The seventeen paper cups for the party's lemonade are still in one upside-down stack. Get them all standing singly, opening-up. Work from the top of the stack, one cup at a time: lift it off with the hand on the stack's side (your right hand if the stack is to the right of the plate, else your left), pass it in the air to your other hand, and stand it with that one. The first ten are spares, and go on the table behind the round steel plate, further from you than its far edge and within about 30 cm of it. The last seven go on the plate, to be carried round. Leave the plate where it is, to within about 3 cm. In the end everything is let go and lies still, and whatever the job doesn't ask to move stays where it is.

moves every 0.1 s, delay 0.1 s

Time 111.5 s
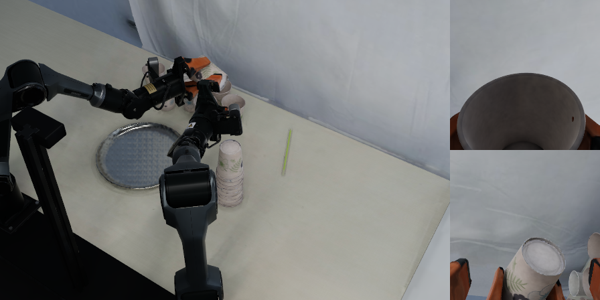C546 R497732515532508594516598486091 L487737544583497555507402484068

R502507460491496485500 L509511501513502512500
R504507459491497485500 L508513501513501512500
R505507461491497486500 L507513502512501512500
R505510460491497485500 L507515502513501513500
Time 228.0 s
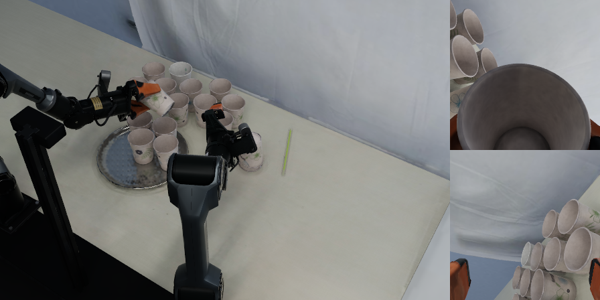C546 R501755516512516598535592481092 L451753538586516548531408475066

R522500492494498486500 L465510493510503513500
R520508492493497484500 L468513493511504514500
R520516493493497482500 L467515493512504516500
R518521494492497479500 L467518493514504518500
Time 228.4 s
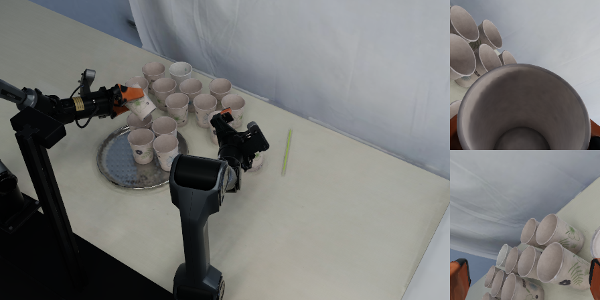C546 R508757513512521597551583475092 L440755537585522547542417462066

R515526495491497478500 L469520493514505520500
R510524497491497478500 L474520494515505520500
R508521498492497478500 L478520494515505519500
R507518499492497478500 L482520494515504519500
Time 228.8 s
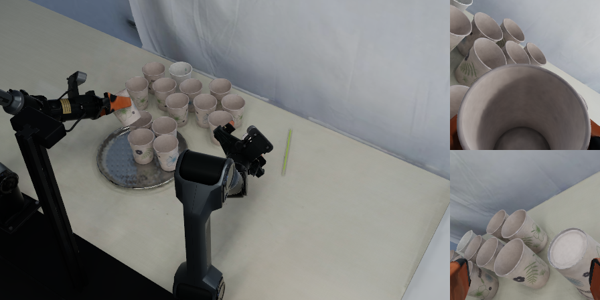C546 R512766511514529595570565470092 L431759536583530547554435447066

R506517499491498478500 L483519495514504519500
R505514499491498479500 L485517496514504519500
R504513500491498480500 L487515497514503518500
R503509500494499486500 L490512497510502513500
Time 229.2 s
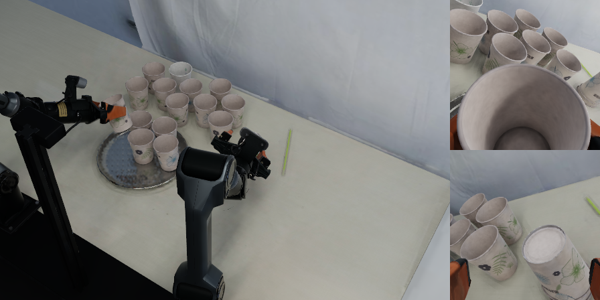C546 R513771511517534593584545468092 L428763536579537548561454435066

R502507501494499486500 L491511497509502513500
R502507502493498484500 L492511496510503515500
R502505502495499488500 L493510495507502512500
R503503502494499486500 L494509496509502512500
